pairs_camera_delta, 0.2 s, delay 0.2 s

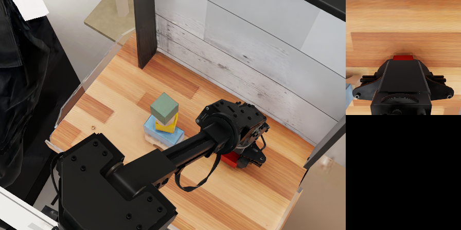R 97 63 779, 2 35 94, 83 51 -20, 31. Camera 773, 0 -36 -93

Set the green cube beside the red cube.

position x=+0 y=-1 z=-2 rotation rx=+0.0 ry=+0.2 rz=-0.2 grip=+13
